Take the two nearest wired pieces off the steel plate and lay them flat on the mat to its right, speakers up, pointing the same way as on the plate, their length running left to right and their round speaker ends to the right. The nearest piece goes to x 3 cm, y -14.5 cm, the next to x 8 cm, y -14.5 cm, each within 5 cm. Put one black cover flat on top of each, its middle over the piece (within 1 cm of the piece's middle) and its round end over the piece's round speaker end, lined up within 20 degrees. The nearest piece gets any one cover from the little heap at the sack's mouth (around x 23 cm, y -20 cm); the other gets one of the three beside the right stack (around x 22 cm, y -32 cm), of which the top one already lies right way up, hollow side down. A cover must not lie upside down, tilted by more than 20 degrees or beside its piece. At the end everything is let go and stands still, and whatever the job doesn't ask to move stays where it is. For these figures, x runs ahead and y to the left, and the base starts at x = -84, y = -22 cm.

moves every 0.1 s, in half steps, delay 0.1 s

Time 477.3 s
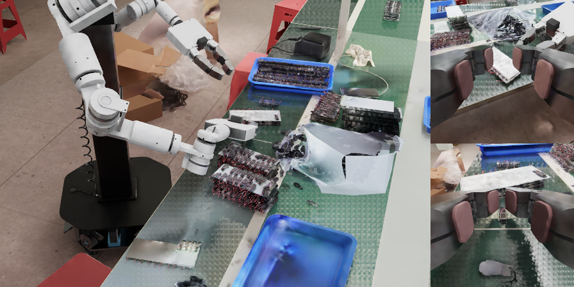C534 R528774691534543584592503461021e413707592 L508740731567546441432504426046e381731842 E500528

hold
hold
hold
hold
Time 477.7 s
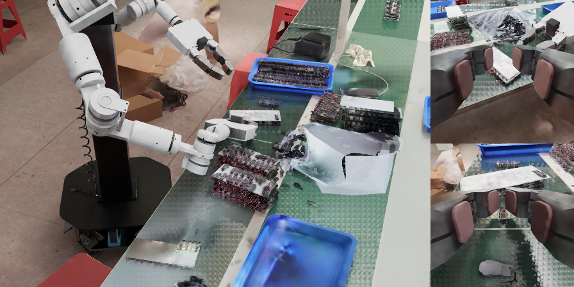C534 R528774691534543584592503461021e413707592 L508740731567546441432504426046e381731842 E500528

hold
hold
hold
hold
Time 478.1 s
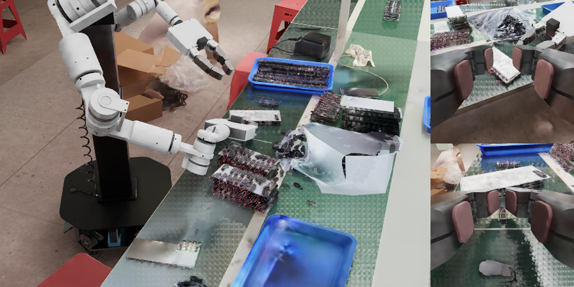C534 R528774691534543584592503461021e413707592 L508740731567546441432504426046e381731842 E500528

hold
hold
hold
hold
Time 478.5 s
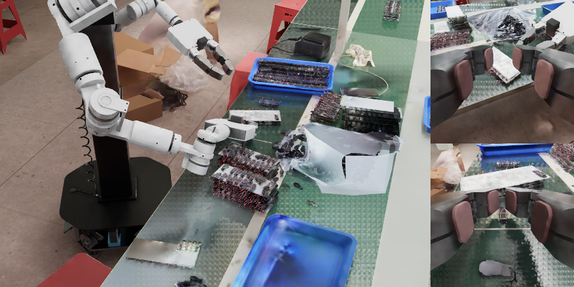C534 R528774691534543584592503461021e413707592 L508740731567546441432504426046e381731842 E500528

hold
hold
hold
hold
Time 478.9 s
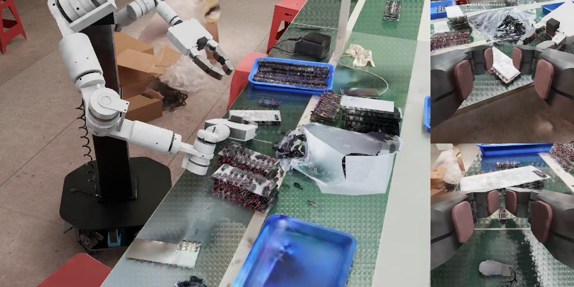C534 R528774691534543584592503461021e413707592 L508740731567546441432504426046e381731842 E500528

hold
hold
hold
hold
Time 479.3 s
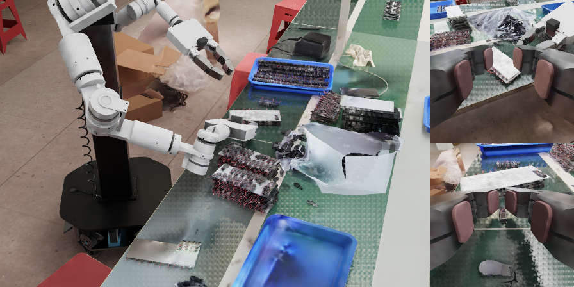C534 R528774691534543584592503461021e413707592 L508740731567546441432504426047e381731842 E500528

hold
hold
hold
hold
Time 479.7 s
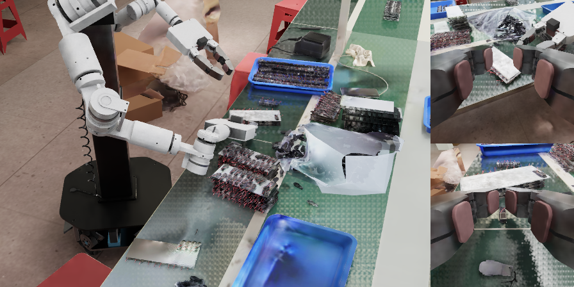C534 R528774691534543584592503461021e413707592 L508740731567546441432504426047e381731842 E500528

hold
hold
hold
hold
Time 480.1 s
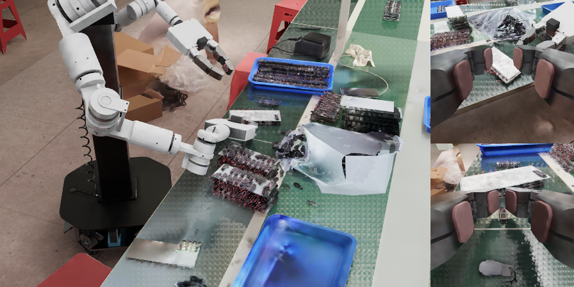C534 R528774691534543584592503461021e413707592 L508740731567546441432504426048e381731842 E500528

hold
hold
hold
hold
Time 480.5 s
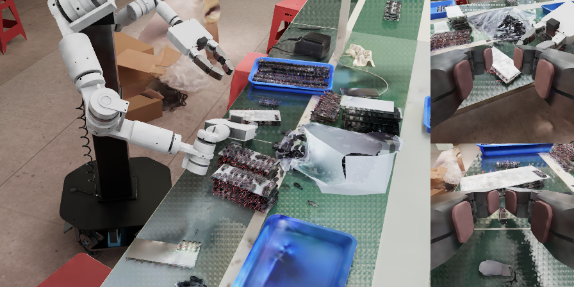C534 R528774691534543584592503461021e413707592 L508740731567546441432504426048e381731842 E500528

hold
hold
hold
hold
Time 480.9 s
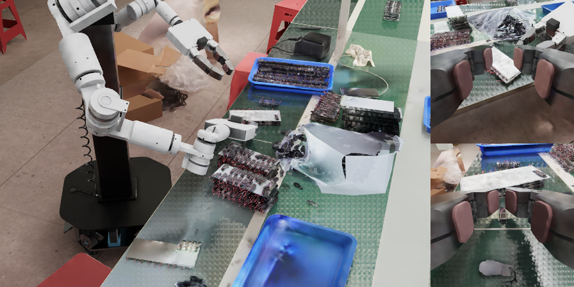C534 R528774691534543584592503461021e413707592 L508740731567546441432504426048e381731842 E500528

hold
hold
hold
hold
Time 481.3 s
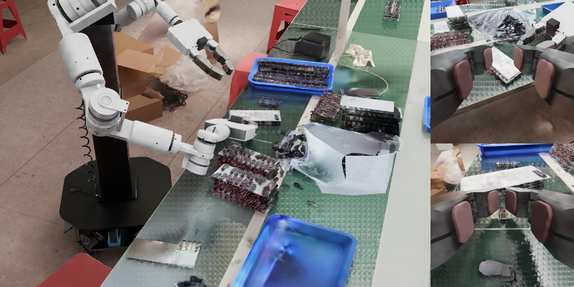C534 R528774691534543584592503461021e413707592 L508740731567546441432504426048e381731842 E500528

hold
hold
hold
hold
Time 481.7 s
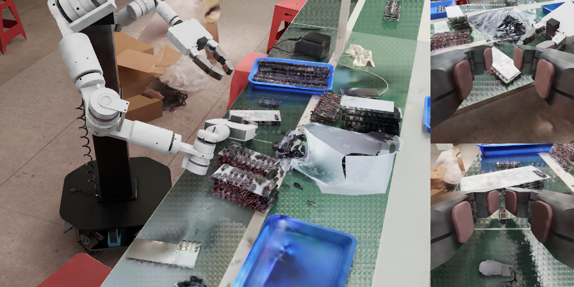C534 R528774691534543584592503461021e413707592 L508740731567546441432504426048e381731842 E500528

hold
hold
hold
hold
